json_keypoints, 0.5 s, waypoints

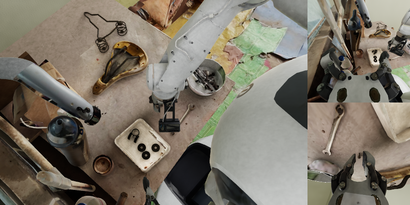R 324 -24 25, 0 1 -100, 69 73 0, 20. L 186 274 258, 97 -12 -20, -13 -99 -5, 120. Camera 123 225 929, 24 -24 -94, -71 -70 0
{"right": {"points": [324.0, -25.0, 144.8, 309.7, -39.0, 24.8, 337.5, -9.6, 24.8]}, "left": {"points": [69.7, 288.4, 281.2, 177.2, 204.6, 254.4, 195.7, 343.5, 260.9]}}

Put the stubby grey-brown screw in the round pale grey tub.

{"right": {"points": [334.3, -37.1, 138.4, 321.2, -50.5, 18.2, 348.8, -22.3, 18.6]}, "left": {"points": [69.6, 288.6, 281.2, 177.3, 204.9, 254.4, 195.6, 343.7, 260.9]}}
